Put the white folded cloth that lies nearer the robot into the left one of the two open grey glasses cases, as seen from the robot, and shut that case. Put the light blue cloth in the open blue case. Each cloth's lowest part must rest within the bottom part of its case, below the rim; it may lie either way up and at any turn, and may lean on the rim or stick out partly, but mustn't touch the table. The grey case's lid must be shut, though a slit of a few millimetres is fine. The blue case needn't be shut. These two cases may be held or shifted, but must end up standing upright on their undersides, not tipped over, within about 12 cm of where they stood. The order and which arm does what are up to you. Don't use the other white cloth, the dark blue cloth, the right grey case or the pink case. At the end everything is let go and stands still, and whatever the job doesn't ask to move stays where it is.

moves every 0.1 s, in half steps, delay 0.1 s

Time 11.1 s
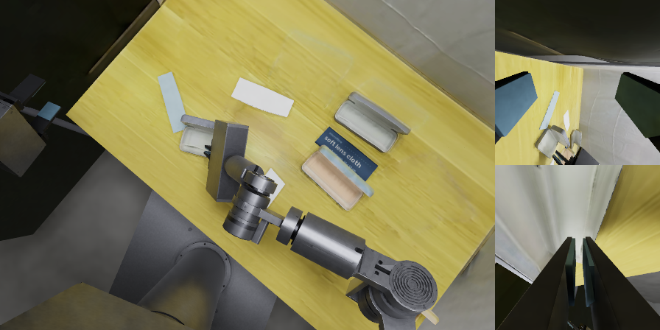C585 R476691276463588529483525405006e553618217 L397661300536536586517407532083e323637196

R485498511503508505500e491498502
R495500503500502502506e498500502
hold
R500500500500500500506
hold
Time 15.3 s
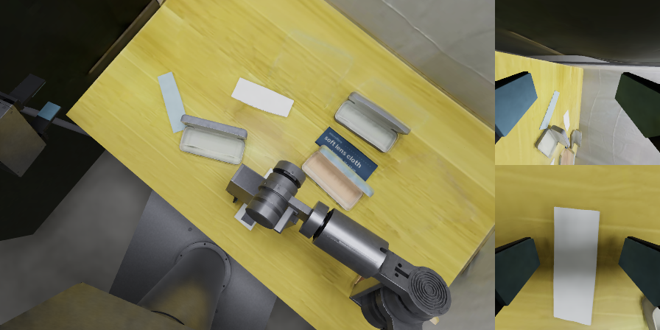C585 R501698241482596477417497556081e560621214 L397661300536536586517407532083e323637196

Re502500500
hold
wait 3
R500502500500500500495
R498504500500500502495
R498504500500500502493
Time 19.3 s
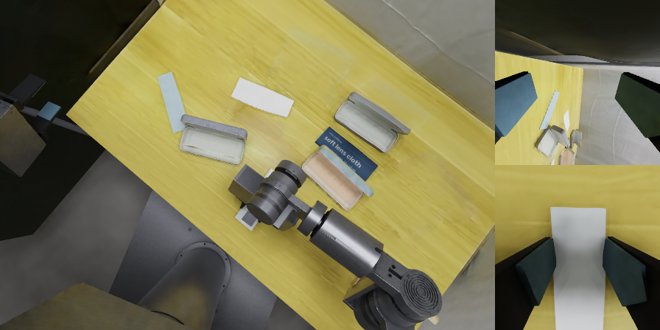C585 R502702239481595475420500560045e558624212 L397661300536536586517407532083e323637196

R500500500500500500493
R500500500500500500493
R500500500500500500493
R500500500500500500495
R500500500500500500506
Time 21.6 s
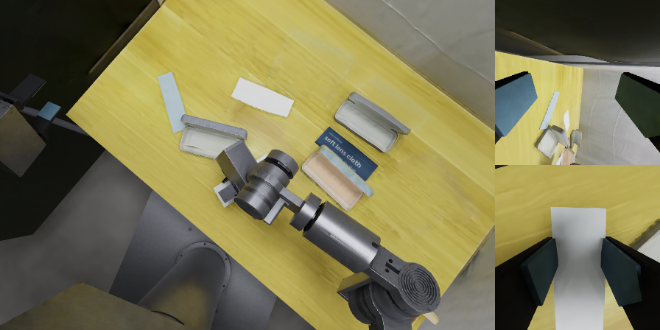C585 R490693252471595489446493584042e555619216 L397661300536536586517407532083e323637196

R449498562505554513500e482502500
R449494562504552517500e482502500
R454490557502548517500e482502500
R457488554502544517500e482502500
R461486547502538519500e484502498
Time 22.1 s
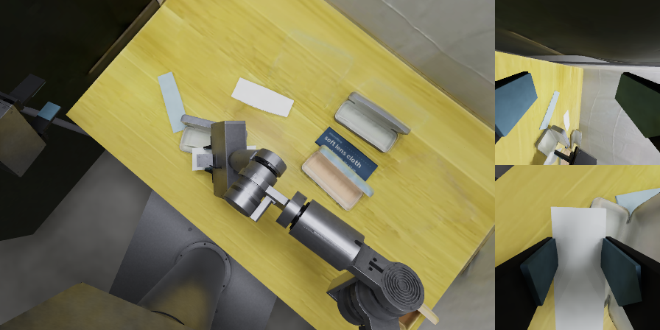C585 R475692271457589514500485599042e549620216 L397661300536536586517407532083e323637196

R472488535499530514500e488502499
R479490528500522510500e488500499
R486494515500512508500e494500499
R495498505e500500500
hold
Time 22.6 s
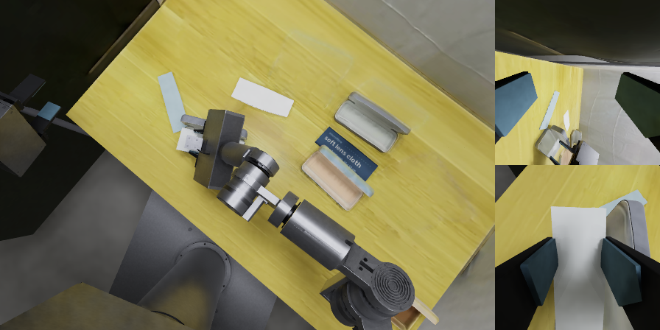C585 R469689279451584524523486596042e547620215 L397661300536536586517407532083e323637196

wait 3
R500502500
R500504500
R502506500
R500504500
R500504500
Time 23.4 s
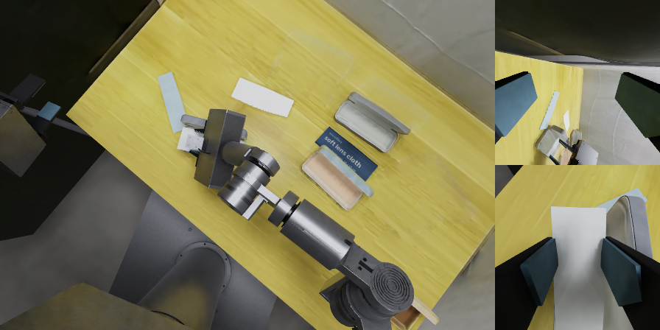C585 R469690280451584524523486596042e546620215 L397661300536536586517407532083e323637196

R500504500
R500506502
R500504502
R500504500
R502504500
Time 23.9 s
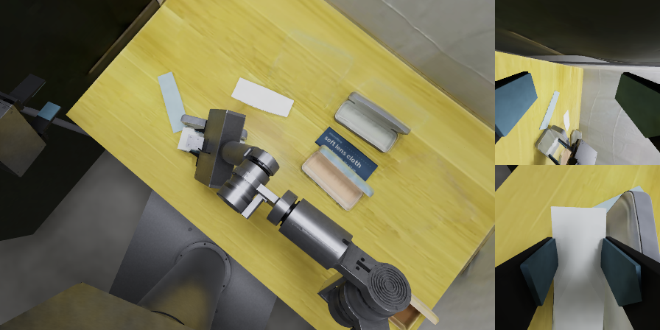C585 R469691280451584524523486596042e546620215 L397661300536536586517407532083e323637196

R500506500
R500506500
R500504502
R502504502
R500504500
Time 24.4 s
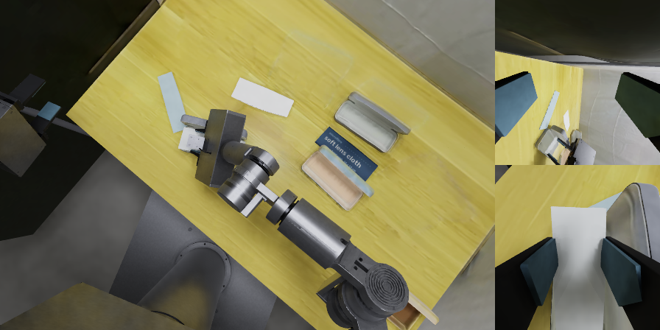C585 R470692280451584524523486596042e545621215 L397661300536536586517407532083e323637196

R500504500
R500504502
R500504502
R500504500
R500504500
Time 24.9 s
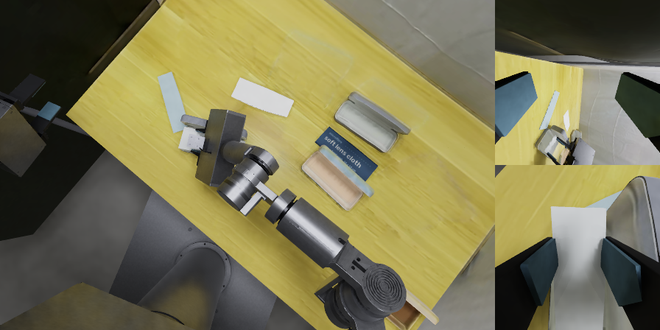C585 R469693280451584524523486596042e544621215 L397661300536536586517407532083e323637196

R500506502
R500504502
R502504500
R502504500
hold
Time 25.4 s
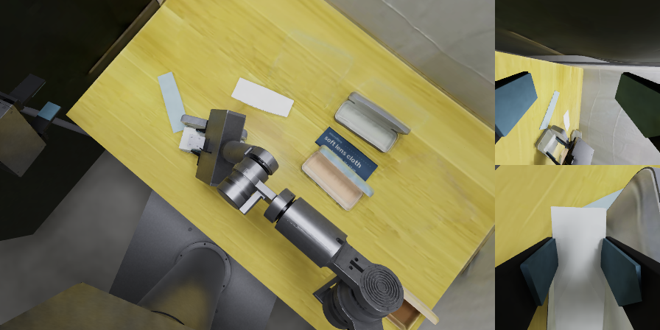C585 R470694281451584524523486596042e543621214 L397661300536536586517407532083e323637196

hold
hold
hold
R500500500500500498514
R500500500500500498508
hold
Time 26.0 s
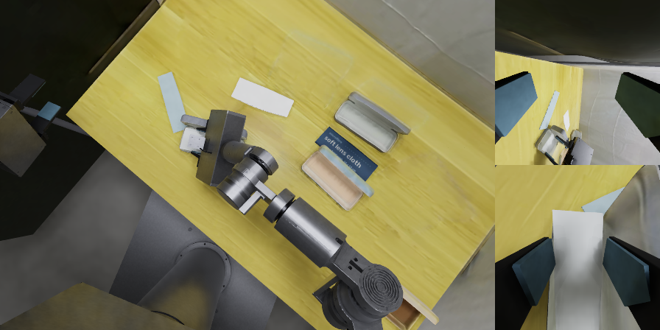C585 R470695280452584524523486596050e543621214 L397661300536536586517407532083e323637196

hold
hold
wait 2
R498482498
R497462493
R497438495
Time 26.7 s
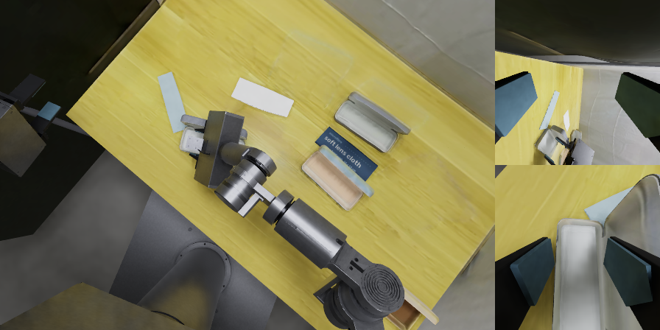C585 R469692279452584523523487596050e544620215 L397661300536536586517407532083e323637196

R500418498
R502414509502500500460
R504416517502500500460e503478513
R505436522500500500465e492486507
R500454518500500502484
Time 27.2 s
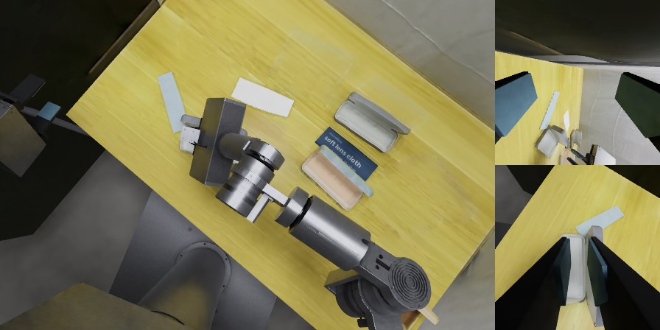C585 R470674281452585524524486596016e549615219 L397661300536536586517407532083e323637196

R502476511
R501494504
hold
hold
hold
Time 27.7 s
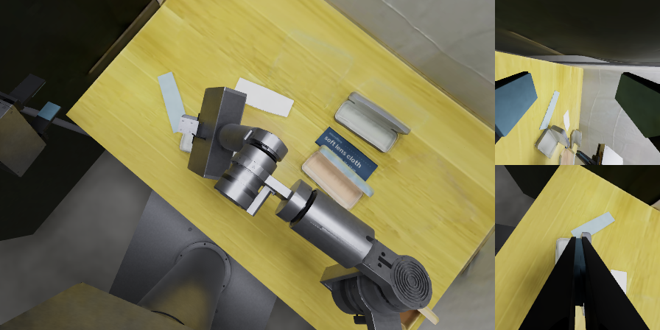C585 R470668283452584525524486596000e548612220 L397661300536536586517407532083e323637196

R500502502502500500500e500506498
R501508515508504502500e500518490
R502516527513506505500e500534482
R507524534517506506500e498546473
R510530537521508507500e495556466
R515534534523510505500e495560458
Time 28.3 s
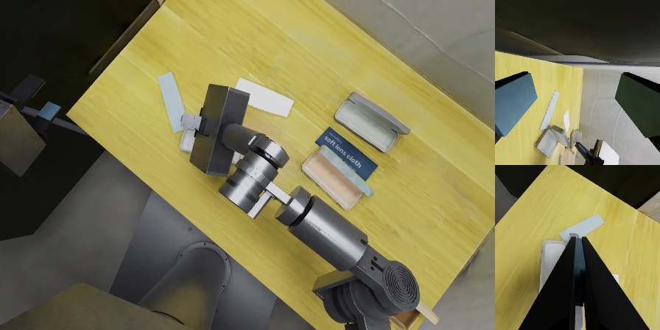C585 R471671290450579536528475593000e547620215 L397661300536536586517407532083e323637196

R522538531524510503500e492562453
R523538524522510503500e489558450
R524538513518508500500e488552452
R521534507517506498500e489542459
R516526503513504499500e493530468
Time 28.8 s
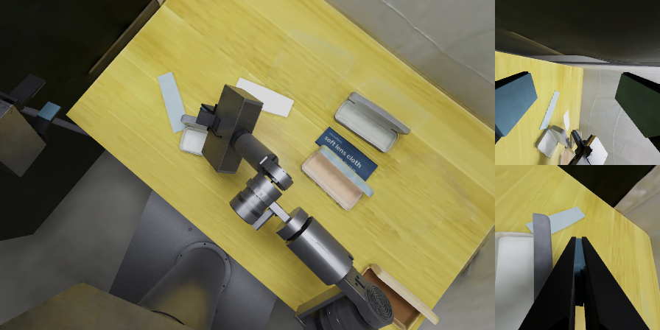C585 R476680297453568556536456583000e545634204 L397661300536536586517407532083e323637196

R510518500506502499500e496518481
R504506499e497506493
hold
hold
hold
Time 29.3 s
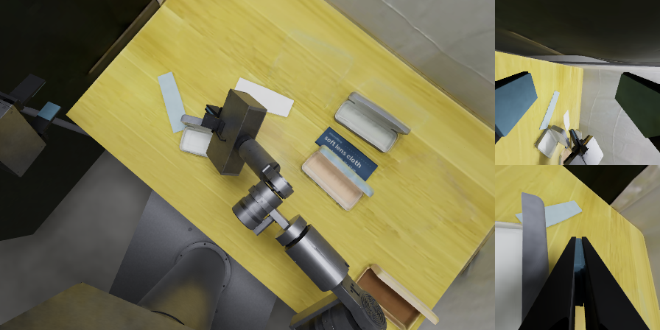C585 R478683298454565560537453580000e544639198 L397661300536536586517407532083e323637196

hold
R493512476e496514481
R478532425e491546439
R469540391e486560407
R475528408e487546419
R489512459e494518464
R498504491
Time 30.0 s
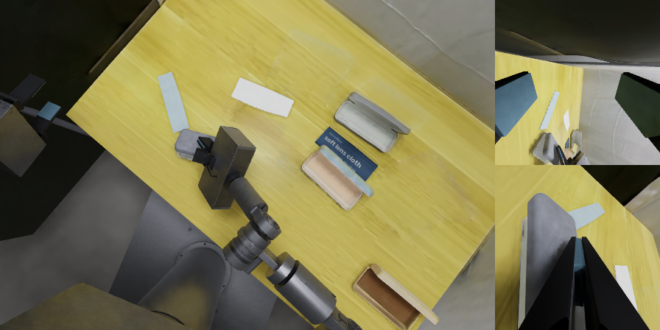C585 R473689280454565560537452580000e542648184 L397661300536536586517407532083e323637196

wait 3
R500502498
R498502498
R498504498
R498504498e486504489
R500504498e484504488
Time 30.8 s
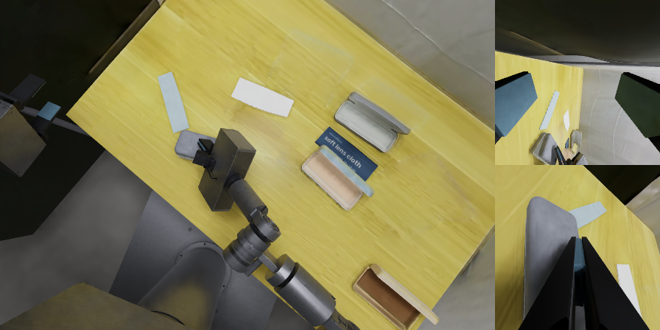C585 R473689280454565560537452580000e542649183 L397661300536536586517407532083e323637196

R498502498
R500504498
hold
R500504500
R500504500
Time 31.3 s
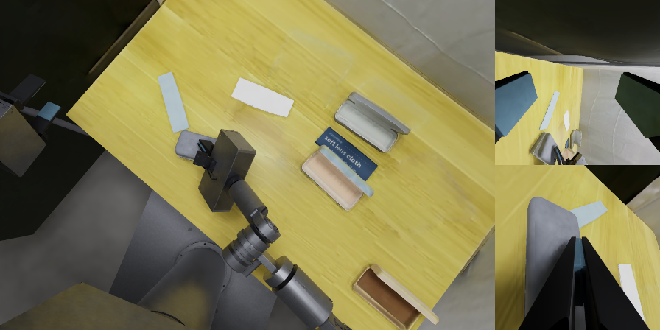C585 R473690279454565560537452580000e540649182 L397661300536536586517407532083e323637196

R500504498
R500504500
R500506500
R500506500
hold
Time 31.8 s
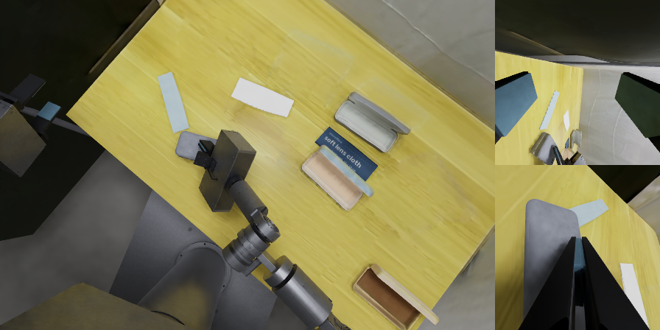C585 R473691279454565560537453580000e540649182 L397661300536536586517407532083e323637196

R500504500
R500504500
R500504500
hold
R500504498
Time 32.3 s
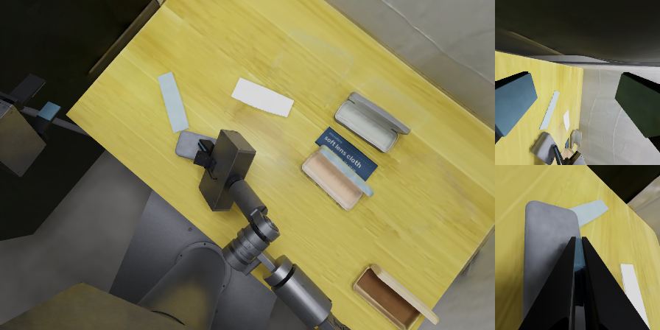C585 R473691280454565561537452579000e540649181 L397661300536536586517407532083e323637196

R500506498
R500506500
R500500500
R500500500
R500500500
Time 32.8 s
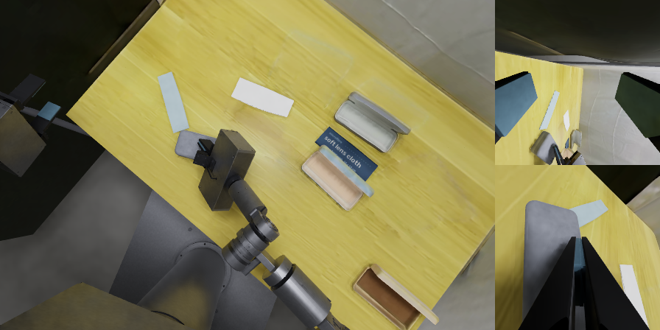C585 R473691280454564561537452579000e540649181 L397661300536536586517407532083e323637196

hold
R506462493
R511422486
R509406488502500500540
R508410493502500500540
R502450498502500502540
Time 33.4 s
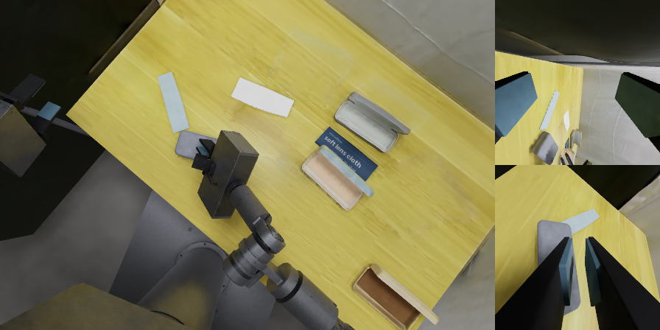C585 R475677276454565560536452580021e541649182 L397661300536536586517407532083e323637196

R500486502502500502540
R500502498500500500535
R500500498500500500519
hold
hold
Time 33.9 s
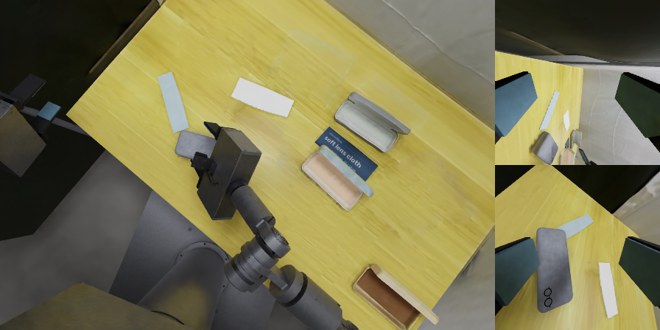C585 R475673277454564561537452579082e542649183 L397661300536536586517407532083e324637196

hold
L502504502e503504503
L503514515498494502500e515516514
L504528530493490503500e529532527
L512538539489488502500e542542540
L523550546485488505500e555550555
L539556548480492508500e566552570
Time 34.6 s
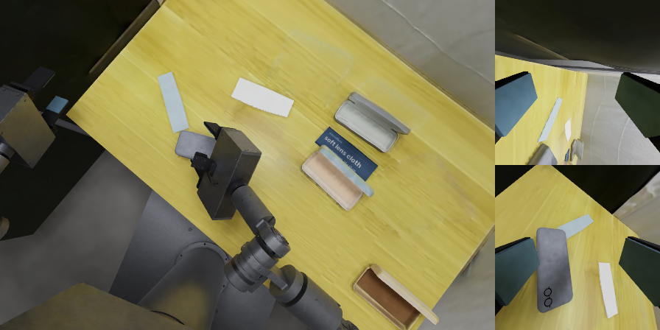C585 R475673277454564561537452579082e542649183 L399668307529543586517410539083e331644204

L557558546477496509500e578548583
L577556540475502511500e586542593
L592544531472508514500e592530600
L599532524471516518500e597518608
L608518514473524521500e597502608
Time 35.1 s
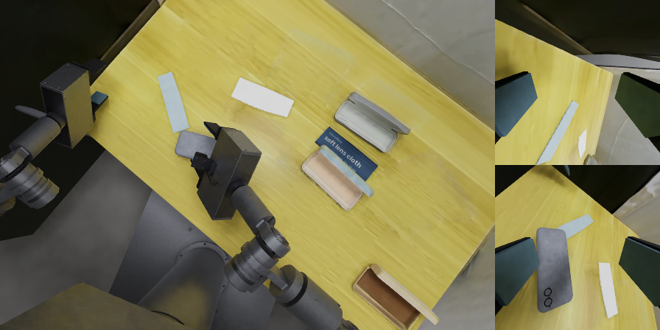C585 R475673277454564561537452579082e542649183 L414684315522564574526423559083e350654224

L606502503476528523500e593488605
L597488495478532524500e589478598
L582478492482532525500e581470586
L566472490487530524500e570466573
L551470491489528520500e557466558
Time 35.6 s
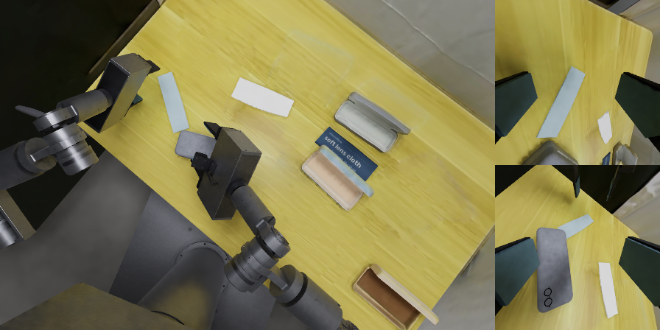C585 R475673277454564561537452579082e542649183 L440685314521585548561450562083e375650251

L534474493493520515500e540472542
L517484496496512509500e523484524
L506494499e508494508
hold
hold
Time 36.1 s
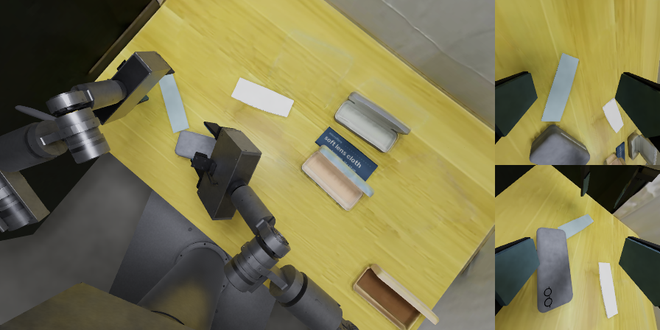C585 R475673277454564561537452579082e542649183 L446681313518589541573460555083e383645259

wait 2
L502504500500502502500e502498502
L510518500496508507500e508492510
L516532502491516514500e518484518
L518542504487524520500e527476526
L517548508487526522500e531470534
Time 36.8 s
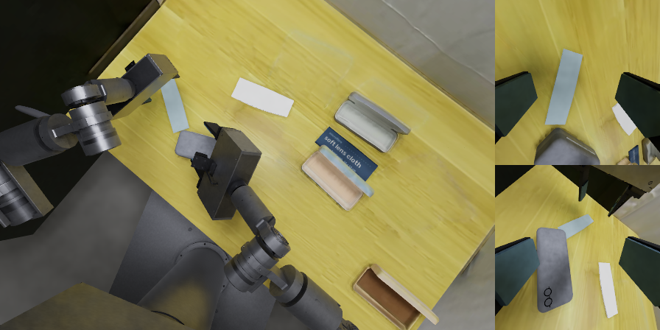C585 R475673277454564561537452579082e542649183 L448686313513593535581470550083e386642262

L510548512485524523500e535464536
L500542516483522523500e537460535
L496534520483520521500e536458533
L489526520486514517500e530460529
L489514522489510512500e523466524
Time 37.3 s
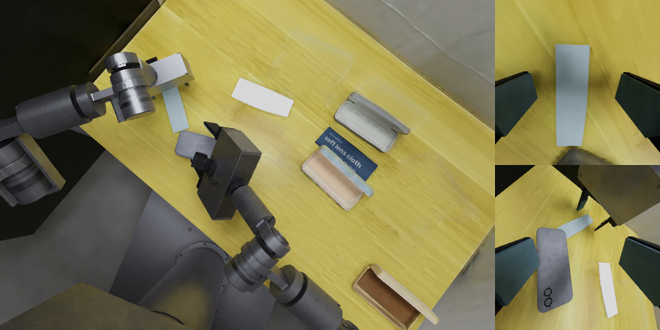C585 R475673277454564561537452579082e542649183 L449698316500598518594494534083e395633271

L489508520492508507500e517474516
L493504513497504503500e508486508
L497500503e505494503
hold
hold
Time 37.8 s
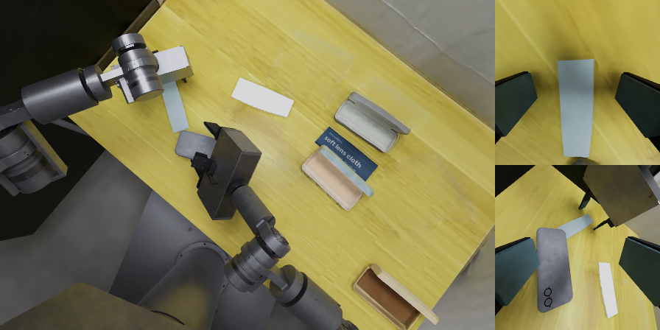C585 R475673277454564561537452579082e542649183 L447700319496599513596500530083e398628274

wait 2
L500502502500500500495
L500504502498500500495
L500504502498500502493
L500504502500500502493
L502502500500500500493
L500504500500500500493
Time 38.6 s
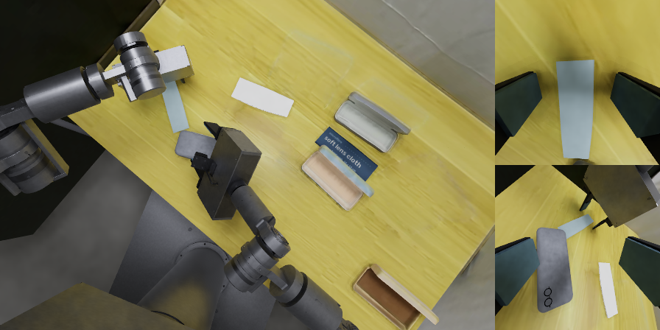C585 R475673277454564561537452579082e542649183 L447701319495599512596501530071e399628274

L500504500500500500493
L500504500500500500493
L500504502500500500493
L500506500500500500493
L500506500500500500494
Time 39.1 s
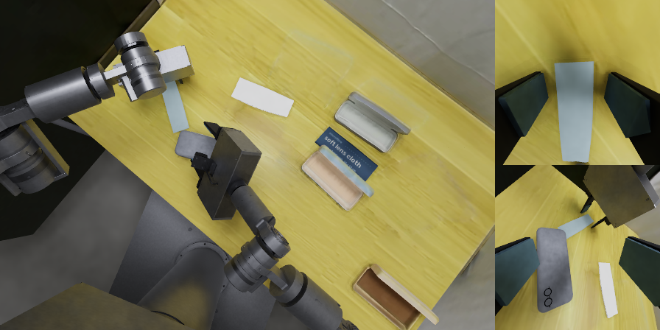C585 R475673277454564561537452579082e542649183 L447702320495599512596501530058e399627274

L500506500e494494507
L500504500e494494509
L497502503
L498504500
L500504500
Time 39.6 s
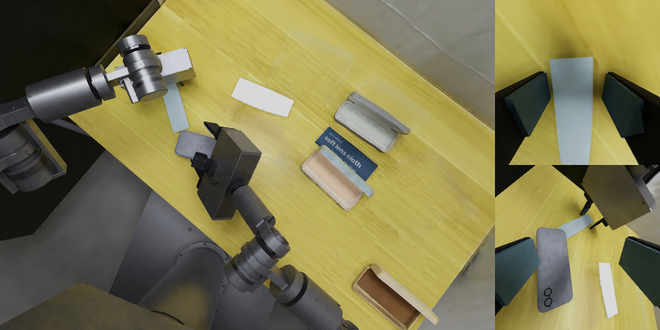C585 R475673277454564561537452579082e542649183 L448703319496599512596501529054e399627275

L500504500
L500500500
hold
L500500500
L498498498
L498496498
hold
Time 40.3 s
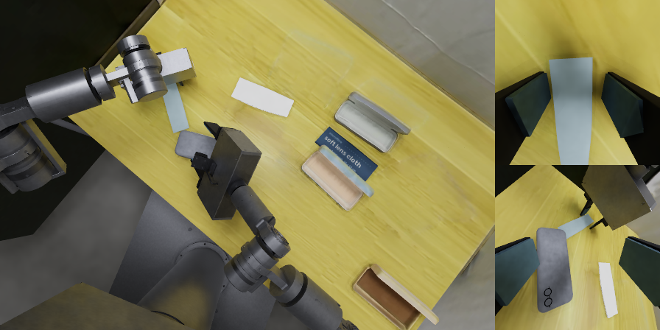C585 R475673277454564561537452579082e542649183 L448703319496599512596500529053e399627275

L500502500500500500495
L500504500500500500495
L500502500500500500493
L498500500500500500493
L498500500500500500493
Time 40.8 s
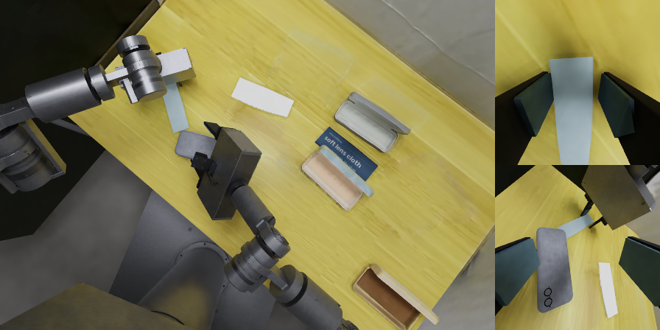C585 R475673277454564561537452579082e542649183 L448703319496599512596500529045e399627275

L500502500500500500493
L500502500500500500493
L500500500500500500493
L500500500500500500493
L500500500500500500493
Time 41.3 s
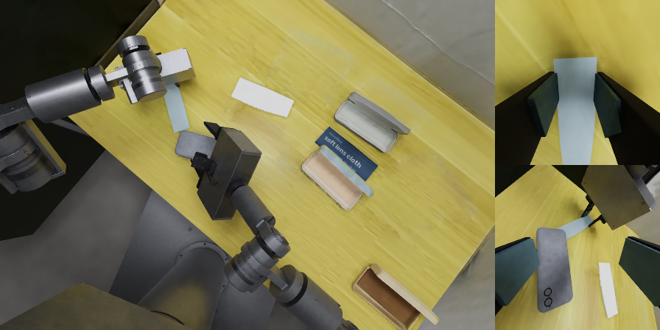C585 R475673277454564561537452579082e542649183 L448703319496599512596500529034e399627275

L498500500500500500493
L500500500500500500495
L500500500500500500506
L500478500
L500454500
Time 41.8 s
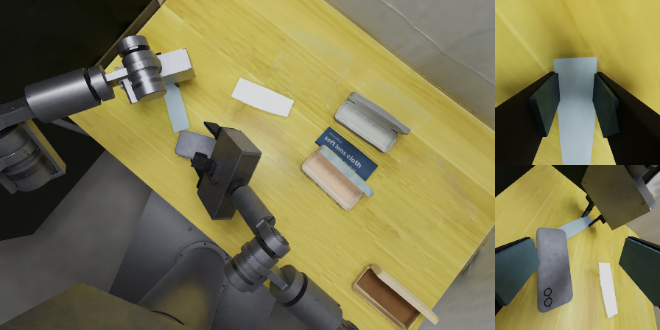C585 R475673277454564561537452579082e542649183 L448703319496599512596501529033e399627275

L502446502
L502448502
L502470502
L502492502
hold
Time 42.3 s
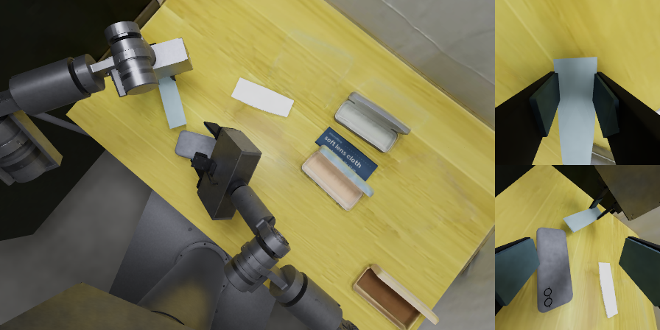C585 R475673277454564561537452579082e542648184 L448692319496599513596500528033e397624278

hold
R502504502496500499500e502496509
R509514504491498496500e509490523
R519524506485498495500e518482537
R529530508477498493500e526472549
R541528511471498492500e531462562
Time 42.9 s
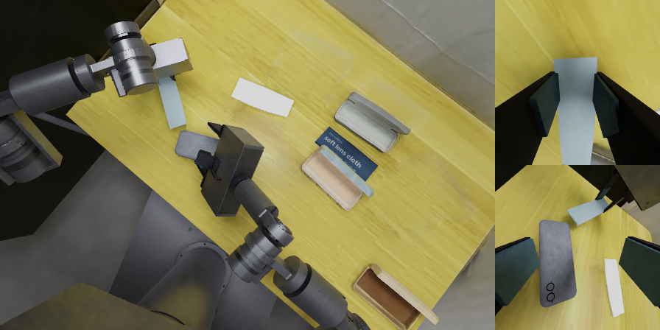C585 R477677277455571553535459584082e545645189 L448692319496599513596500528033e397624278

R551520511469500491500e536452567
R557510511467502491500e538444568
R557496509469504493500e535440565
R558482507470504495500e534436559
R552474505472504496500e528438551
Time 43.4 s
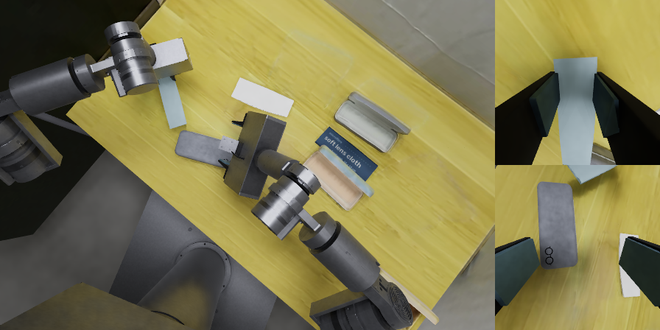C585 R491681278460587528534485593082e553632205 L448692319496599513596500528033e397624278

R544468506478504497500e521444542
R530470503484504498500e518458529
R520482502490504500500e511474517
R507492504e505492505
hold
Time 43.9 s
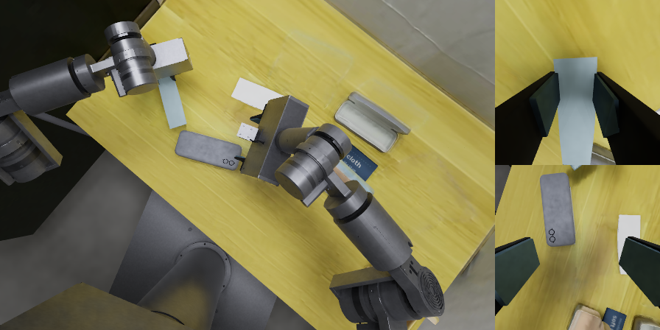C585 R499675278462591515536500593082e558621214 L448692319496599513596500528033e397624278

hold
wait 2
L503500497e502500500
L510498492498494498500e504498499
L521496486497486495500e511496498
L531492478497482493500e515494499
